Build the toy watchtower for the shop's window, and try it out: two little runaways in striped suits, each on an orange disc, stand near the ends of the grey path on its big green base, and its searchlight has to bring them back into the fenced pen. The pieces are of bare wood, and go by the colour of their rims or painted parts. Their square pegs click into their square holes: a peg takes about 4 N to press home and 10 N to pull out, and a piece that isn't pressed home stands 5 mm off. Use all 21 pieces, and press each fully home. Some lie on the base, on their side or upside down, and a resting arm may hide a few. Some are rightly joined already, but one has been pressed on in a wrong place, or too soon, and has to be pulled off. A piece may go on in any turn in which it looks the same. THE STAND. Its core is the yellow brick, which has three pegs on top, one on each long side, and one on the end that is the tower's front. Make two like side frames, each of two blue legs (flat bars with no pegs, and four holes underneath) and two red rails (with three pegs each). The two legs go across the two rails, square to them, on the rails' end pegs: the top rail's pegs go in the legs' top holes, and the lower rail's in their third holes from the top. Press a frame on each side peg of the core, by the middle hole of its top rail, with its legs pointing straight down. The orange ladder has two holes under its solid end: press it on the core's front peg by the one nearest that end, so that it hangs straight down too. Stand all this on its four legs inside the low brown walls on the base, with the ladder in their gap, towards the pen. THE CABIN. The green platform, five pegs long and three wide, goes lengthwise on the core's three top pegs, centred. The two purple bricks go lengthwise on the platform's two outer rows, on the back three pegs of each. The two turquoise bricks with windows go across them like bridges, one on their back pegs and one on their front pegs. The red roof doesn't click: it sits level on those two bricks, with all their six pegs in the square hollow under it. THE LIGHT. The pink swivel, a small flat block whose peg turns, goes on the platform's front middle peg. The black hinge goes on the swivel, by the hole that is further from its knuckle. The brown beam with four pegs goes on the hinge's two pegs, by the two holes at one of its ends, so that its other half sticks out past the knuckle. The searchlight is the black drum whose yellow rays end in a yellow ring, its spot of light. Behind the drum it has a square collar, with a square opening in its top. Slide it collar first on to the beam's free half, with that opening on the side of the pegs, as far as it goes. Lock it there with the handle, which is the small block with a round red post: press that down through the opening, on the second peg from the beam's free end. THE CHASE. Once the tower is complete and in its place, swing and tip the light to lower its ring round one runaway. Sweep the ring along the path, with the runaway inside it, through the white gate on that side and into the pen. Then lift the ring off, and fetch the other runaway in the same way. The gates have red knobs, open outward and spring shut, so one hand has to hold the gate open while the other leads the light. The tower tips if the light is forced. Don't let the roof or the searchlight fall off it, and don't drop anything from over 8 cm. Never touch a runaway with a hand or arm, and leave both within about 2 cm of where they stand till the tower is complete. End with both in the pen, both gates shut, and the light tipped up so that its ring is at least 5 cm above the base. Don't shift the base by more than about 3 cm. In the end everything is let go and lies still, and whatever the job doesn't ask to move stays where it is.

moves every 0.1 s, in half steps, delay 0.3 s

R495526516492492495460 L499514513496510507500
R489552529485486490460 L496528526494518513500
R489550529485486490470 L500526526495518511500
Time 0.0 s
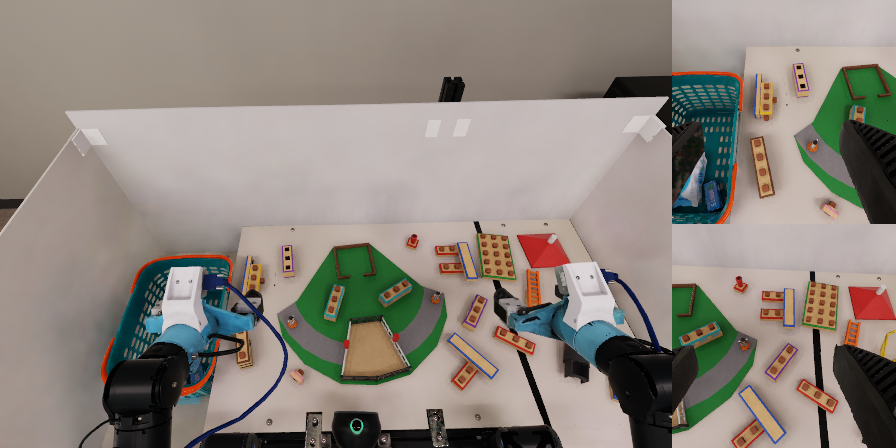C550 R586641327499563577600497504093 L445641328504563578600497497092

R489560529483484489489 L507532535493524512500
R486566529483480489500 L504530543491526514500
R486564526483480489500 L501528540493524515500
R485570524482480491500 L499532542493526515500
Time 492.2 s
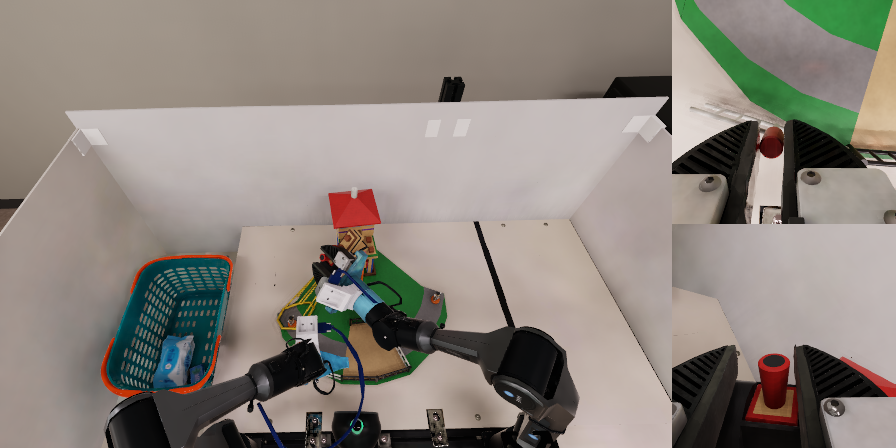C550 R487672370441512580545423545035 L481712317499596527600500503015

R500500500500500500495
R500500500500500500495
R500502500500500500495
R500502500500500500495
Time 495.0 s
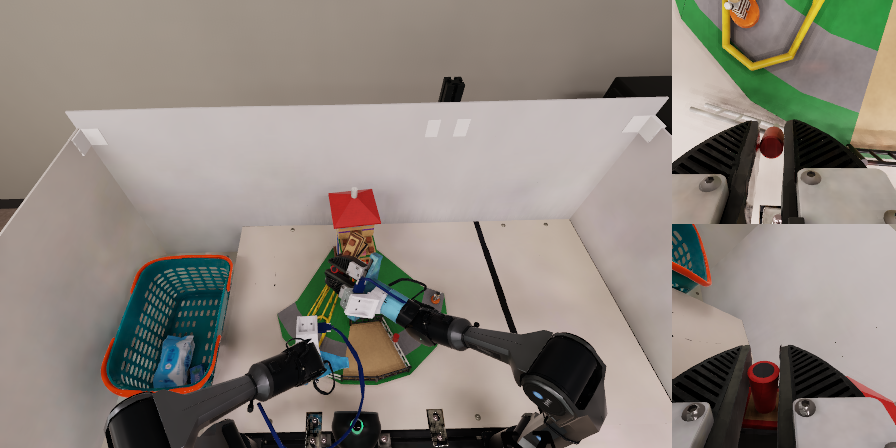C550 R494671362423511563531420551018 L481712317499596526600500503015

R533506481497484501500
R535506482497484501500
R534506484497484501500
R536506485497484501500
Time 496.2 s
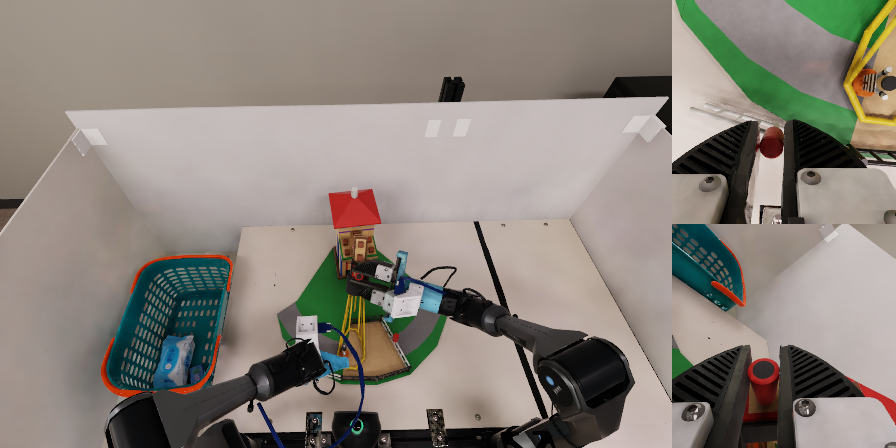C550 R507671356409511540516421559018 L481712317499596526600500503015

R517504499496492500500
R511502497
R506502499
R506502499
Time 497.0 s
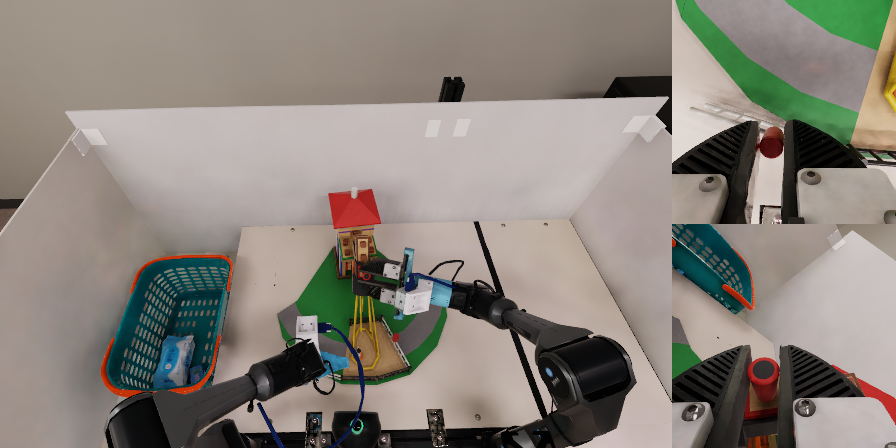C550 R511671355407512534512421560018 L481712317499596526600500503015

hold
hold
hold
hold
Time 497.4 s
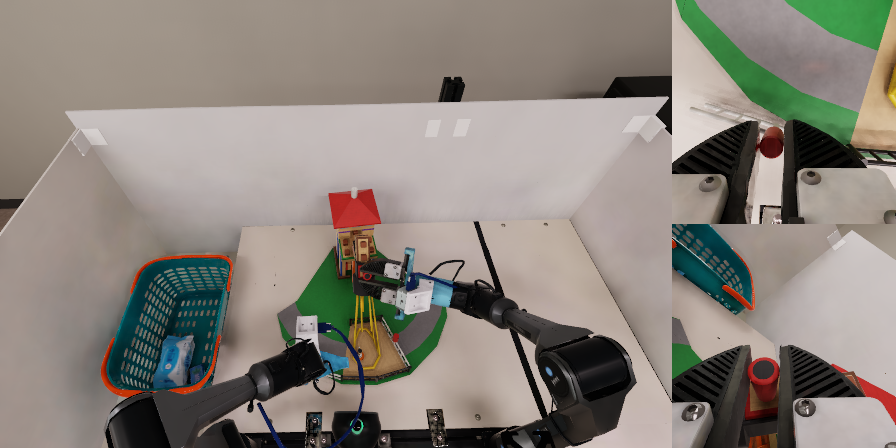C550 R511671355407512534512422561018 L481712317499596526600500503015

R491496499491506504500
R483488501481512507500
R484482507469512511500
R492478509464512513500
R500474512460510515500
R504470517462510516500
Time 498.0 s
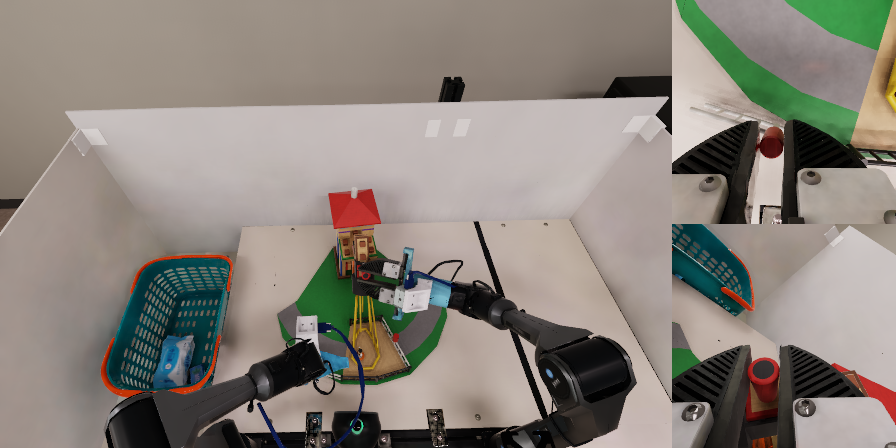C550 R510670356407512535515426565018 L481712317499596526600500503015

R504470519463508514500
R502470520463508514500
R503472521464508513500
R504472524464510513500
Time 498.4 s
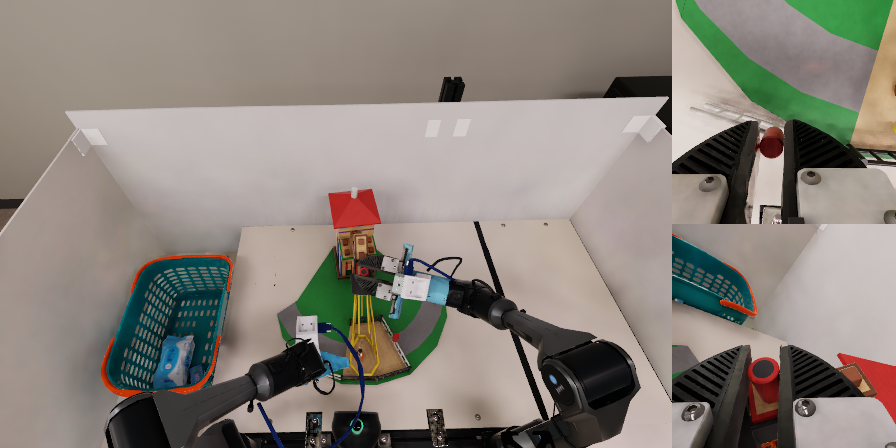C550 R509667357408513537525446581018 L481712317499596526600500503015

R506474525464510513500
R505476527465510514500
R506482520478508509522 L500500500500500500535
R505488515490506505522 L498500499500500500535
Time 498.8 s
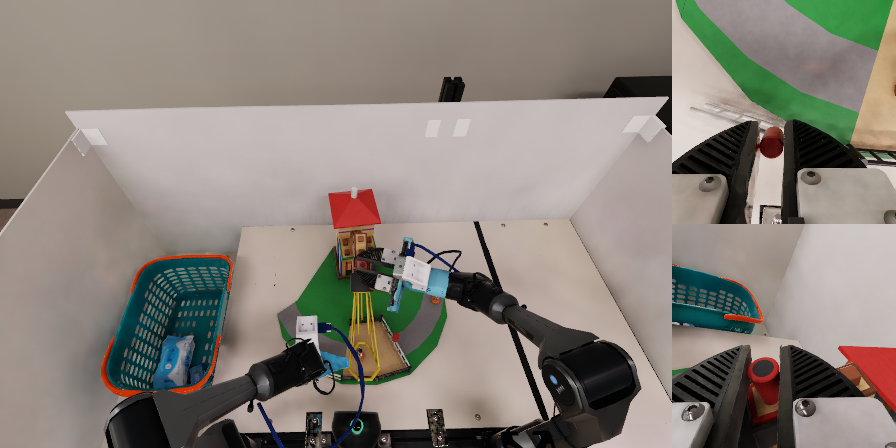C550 R509665359408513536530465589018 L481712317499596526600500503015

R504492512499504502514 L495504497499500502523
R504494509 L490510496498498503505
R502494508 L490510496
R502494508 L492508497
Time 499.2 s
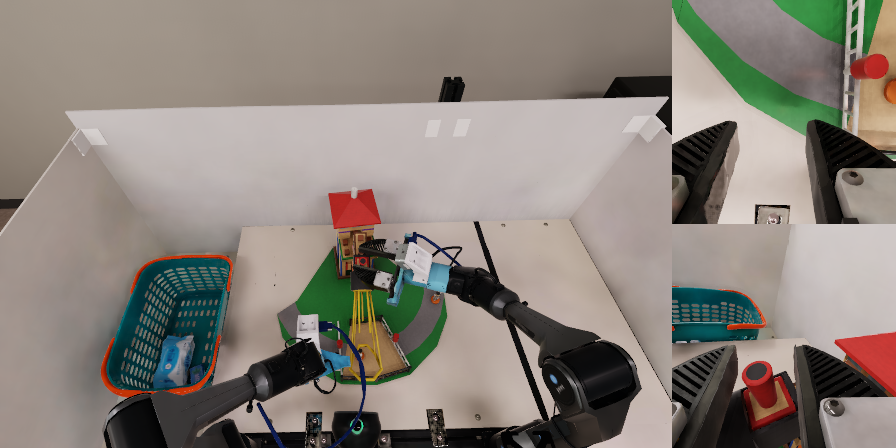C550 R509662361408513537534479592039 L482710317501596527600498503048

R501496506 L492508497
R499484497 L494500494
R499472490 L496492491
R498444477 L499472483
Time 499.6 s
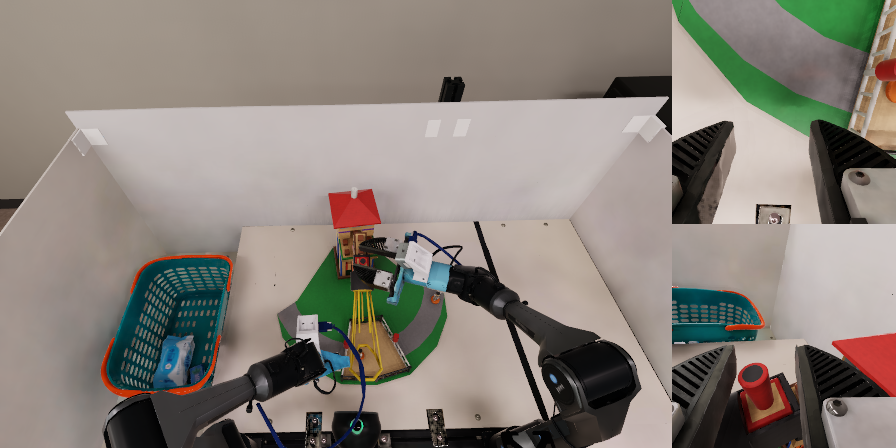C550 R509662362408513538534479591040 L482711317501596527600498503049

R497420467 L499456476
R496436472 L503462483
R496464481 L503476492
R497490489 L504488498
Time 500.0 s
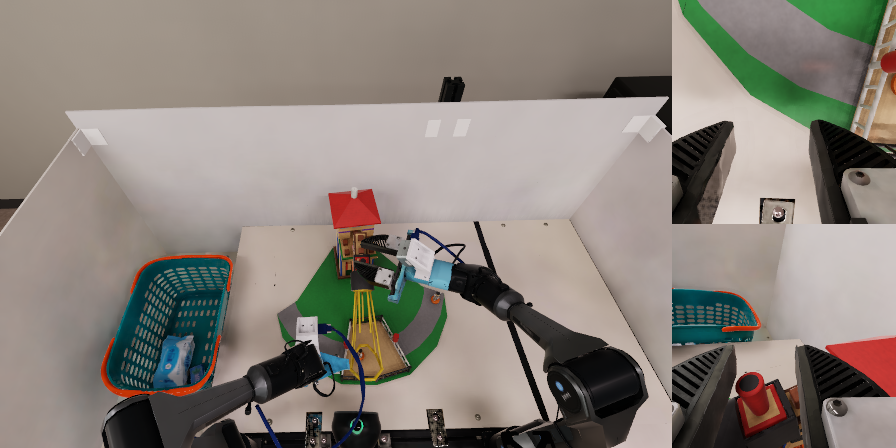C550 R510658361409514539536478591040 L481709315499596526600500503049

R497498493 L504490500
R497496493 L508490503
R497496493 L508490503
R497496493 L506492501
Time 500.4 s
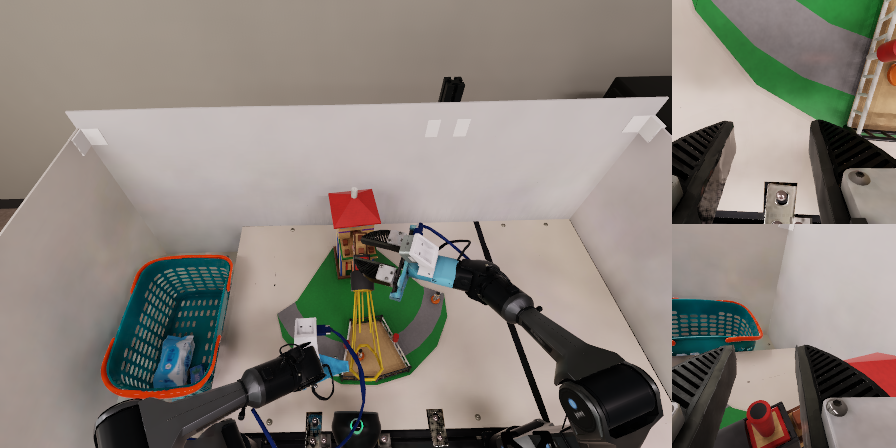C550 R510652359409513539536478591040 L481707314499597526600500503049

R498498496 L503496499
hold
hold
hold
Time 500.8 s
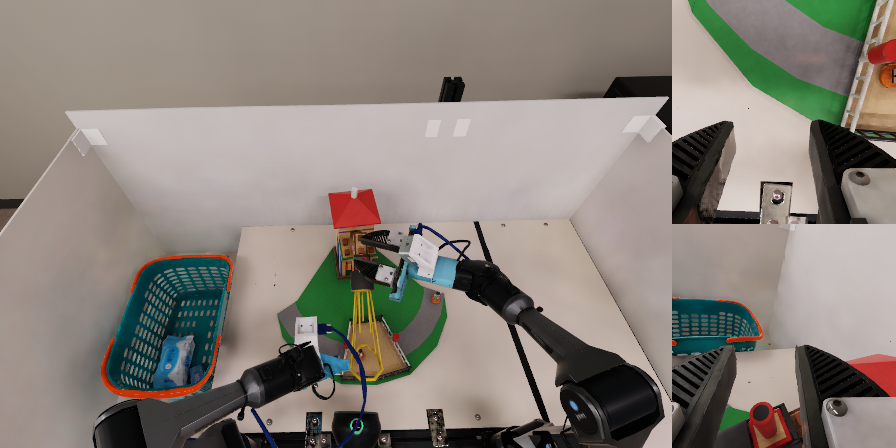C550 R509651359409513539535478591040 L482705314500596527600499504049

R517506496504514498500 L507482523511506493495
R532512494508528498500 L515462547524510484495
R528512496508526498500 L513466546523510486495
R543520496506532494500 L517460556530512483495
R559526492505536489500 L519454559534516479500
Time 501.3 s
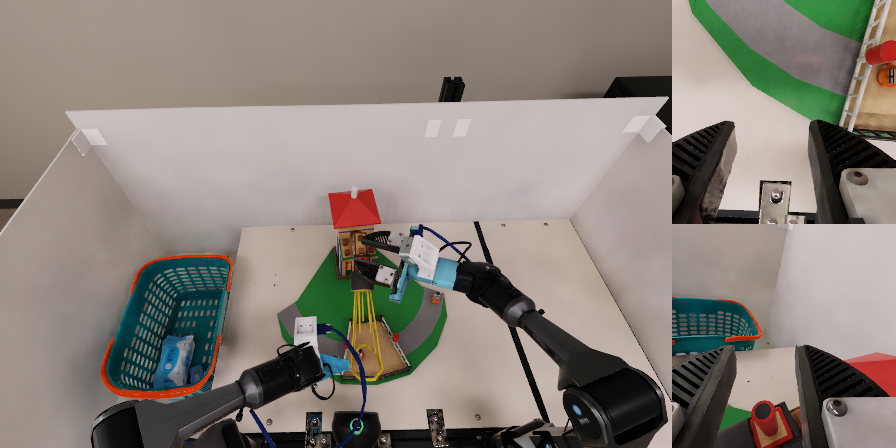C550 R510651358410513542538477589040 L482704314502596528600497503046

R577534487503542483500 L520446562541518476500
R582536486506544480500 L517446560544520475500
R585538485502542478500 L516442557544520478500
R588540484499542476500 L516438557545520481500
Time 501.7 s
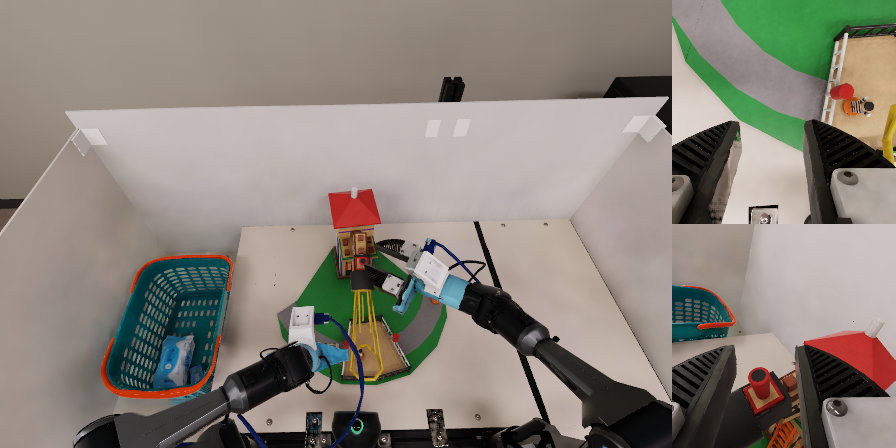C550 R520654355422516561554469578040 L485696323516588544599484496040

R563530490496530483500 L513454543534514488500
R562532487493526481500 L512450541534514491500
R567534483491526480500 L511444542536514492500
R559532485492522483500 L510450537531514491500
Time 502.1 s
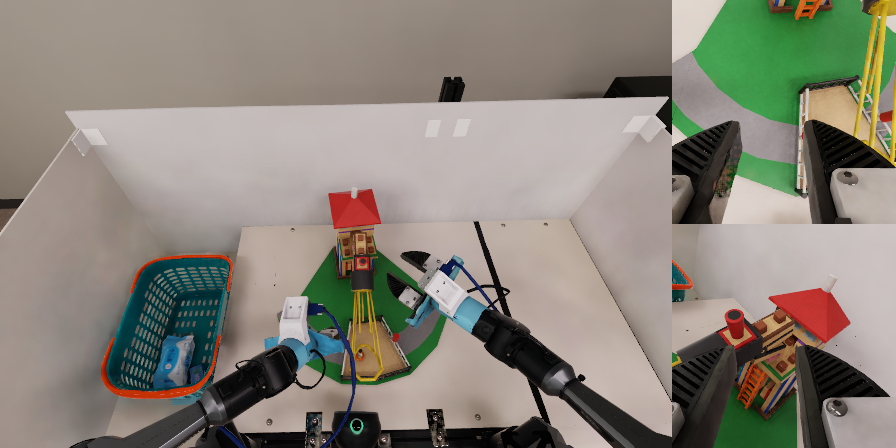C550 R531658353438522575565461565040 L487688330529576558596475485040

R566536485486522482500 L510442537535516493500
R573538482481524478500 L510436537539516494500
R560534483481520481500 L510446530533514497500
R563536483476518482500 L511438528537514497500
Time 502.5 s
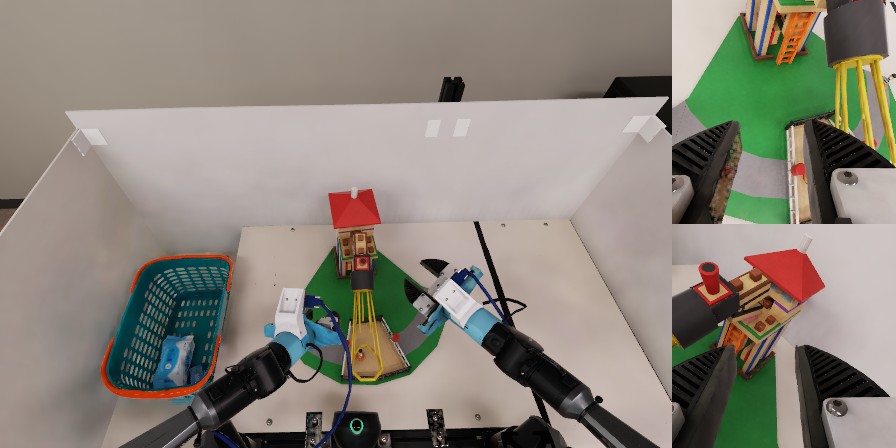C550 R543662350453531583570456556040 L489679337537562569593472474040

R566528482474520486500 L510430530542516498500
R552516488479514489500 L508442524534514498500
R555518487475516491500 L512436522536516499500
R559520485470518491500 L512428522539516501500
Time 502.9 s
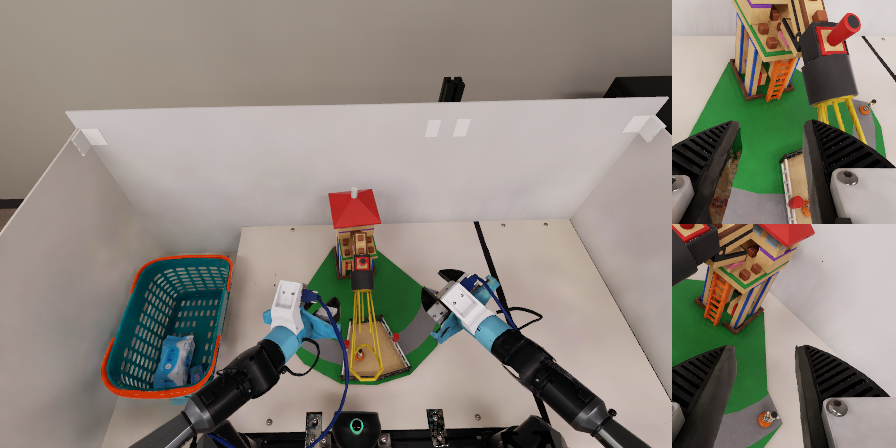C550 R552667347466544583572455554040 L490670341542550576591476465040

R545514488478514493500 L511442516534514502500
R546518487473516495500 L514436518537516505500
R553520486467518496500 L516430524541518507500
R562522484461520499500 L523424531546520510500
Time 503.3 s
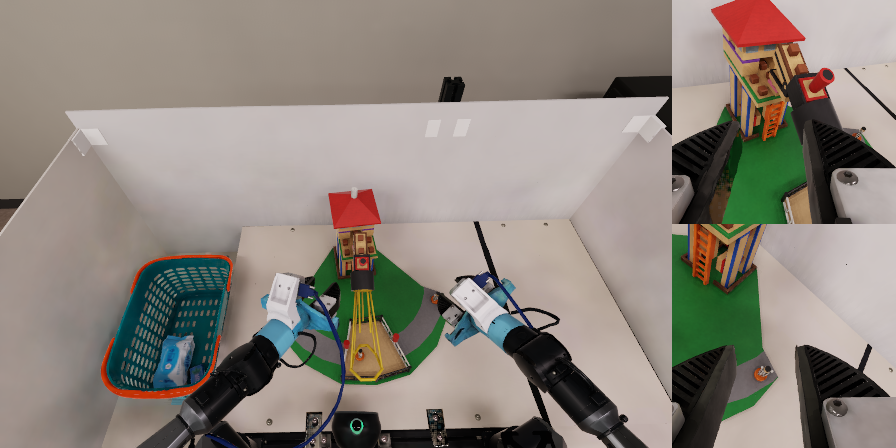C550 R562671344476559578574459553040 L490661345548535581588481456040

R561526482457518501500 L530428535548524514500
R550528484459522505500 L537446540547526520500
R542526486461526509500 L537460542541528521500
R541522488464528513500 L541476547537532521500
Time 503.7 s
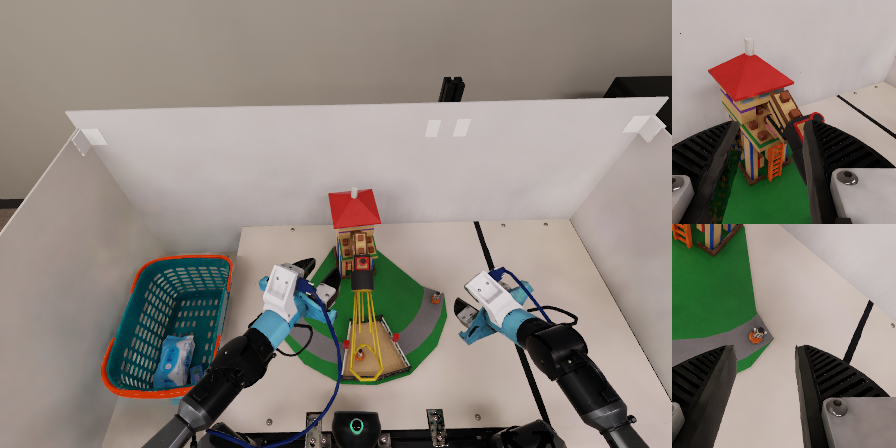C550 R571673341486571569580467551040 L492650350554519582584495446040

R542522489463530514500 L547492549533536526500
R546524487465516523500 L547512541529540525500
R550526484466506528500 L544526532527542524500
R531516491480496521500 L532544506515546521500
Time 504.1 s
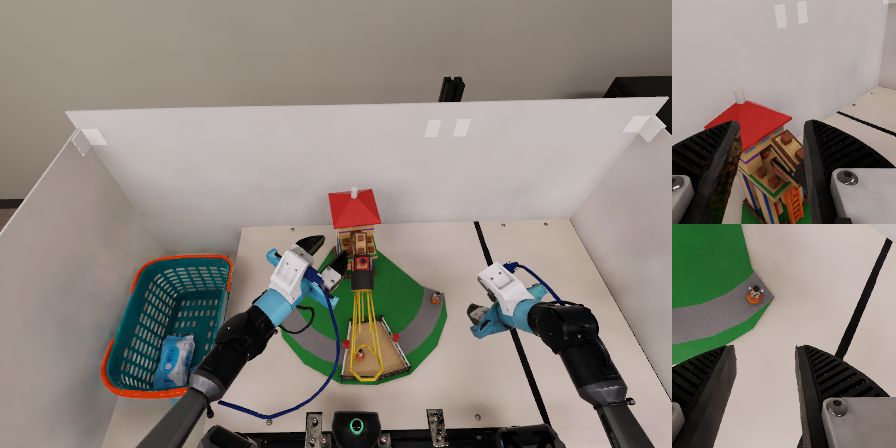C550 R579677338491584553587481545040 L497643357563509577575516436040

R508508498490494512500 L520556484507546519500
R498502503497496505500 L512546477500536512500
R500500504 L509542475499528506500
R501502506 L508538479499522502500
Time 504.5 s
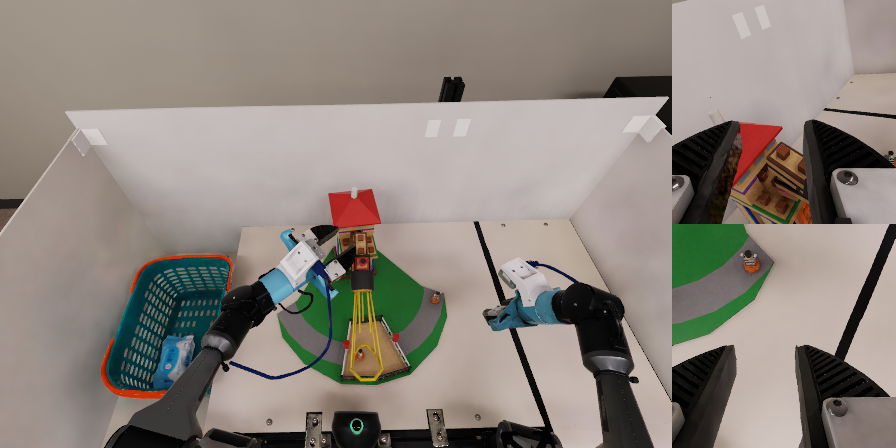C550 R587680336484591539591498541040 L503648363577509563557533425040

R501502506 L506538480499518502500
R500502504 L504540482499516502500
L503538483499514502500
L504534486499512502500
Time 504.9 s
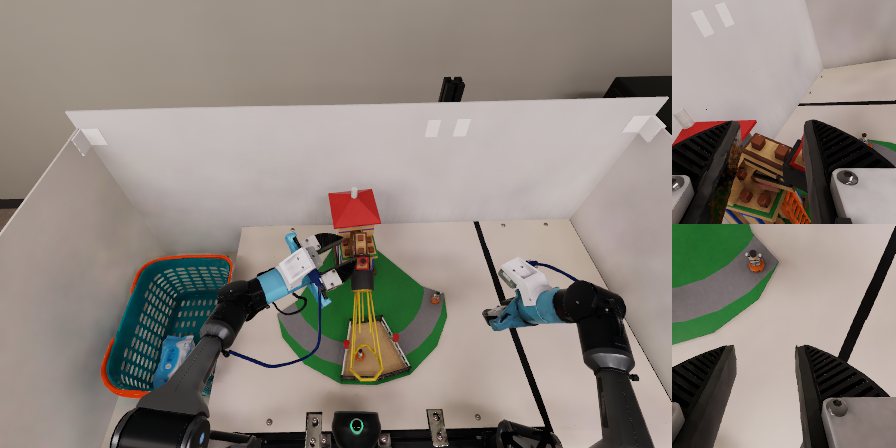C550 R586680336482591538591500542040 L504653359585512551544536418040

L504530486497512501500
L502530485497512501500
L502530485497510501500
L501526487498508499500
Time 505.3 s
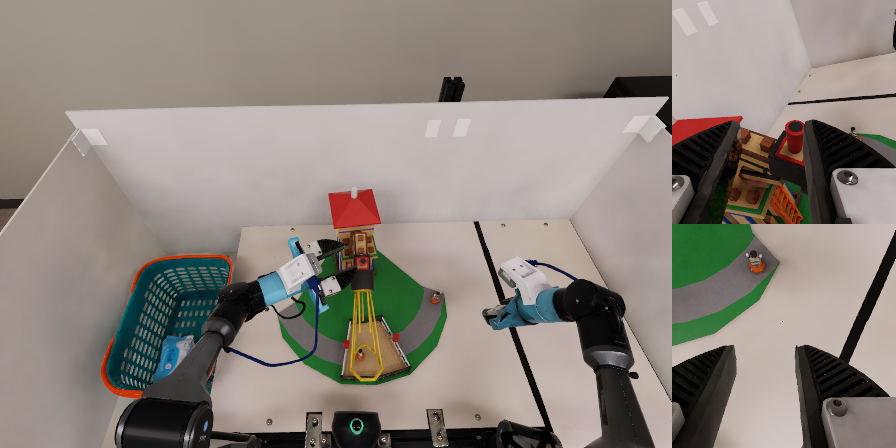C550 R586680336482591538591501542040 L504657358588513546539537415040

L501520491498506499500
L500516493498506499500
L500512496
L500510496
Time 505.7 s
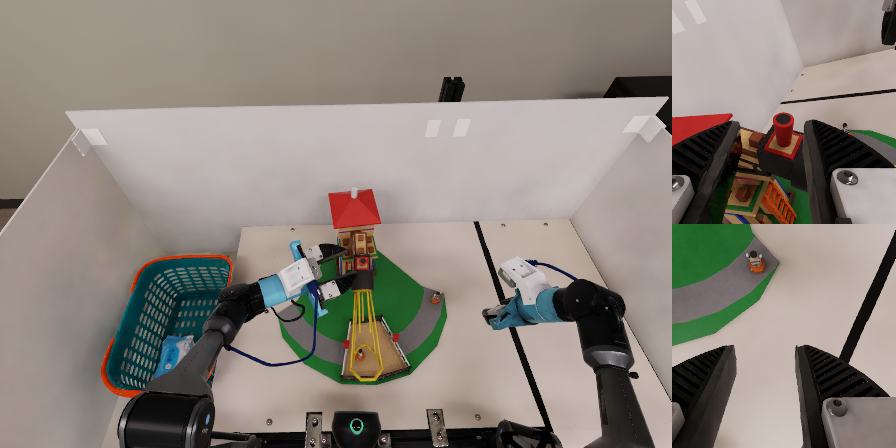C550 R586680336482591538591501542040 L505660356589514543535537414040

L500510496
L500508496
L500508496
L499506497
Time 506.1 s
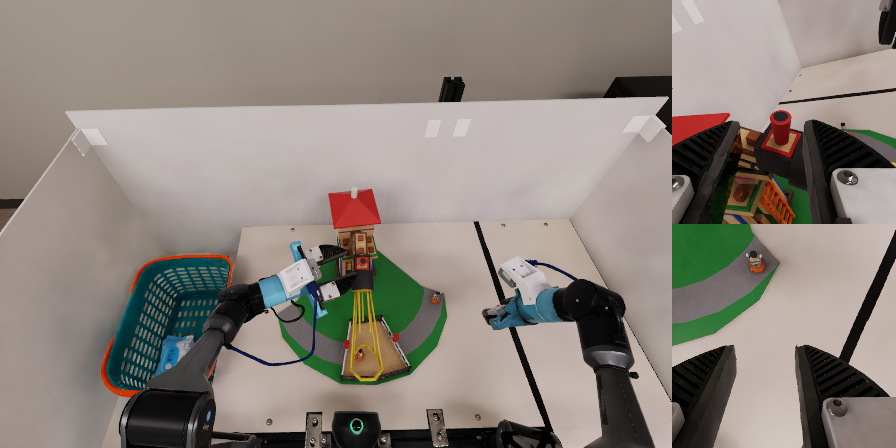C550 R586680336482591538591501542040 L505660356590513542534537414040

hold
hold
hold
hold
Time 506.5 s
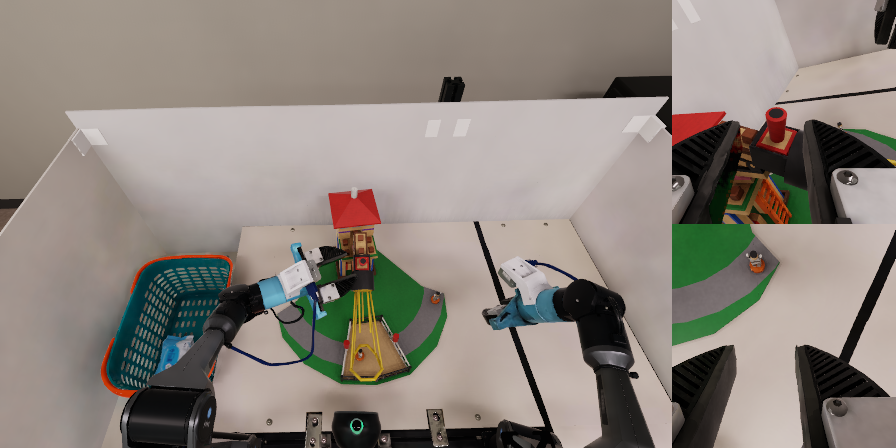C550 R586680336482591538591501542040 L505661355590513541534536413040

L526502512
L553506524
L562506532503500499500
L558500536
L534496528
L516492520
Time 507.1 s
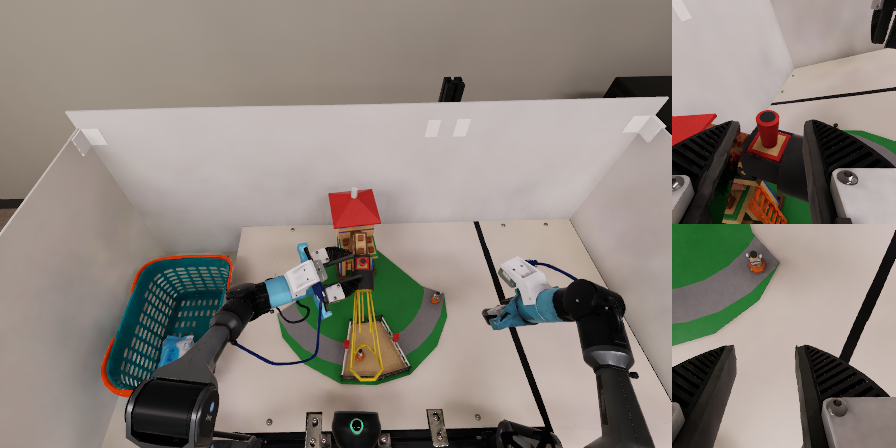C550 R586680336482591538591501542040 L511663357591514538531536412040

L506490513
L503490511
L502492508502496501495
L502492508502496501495
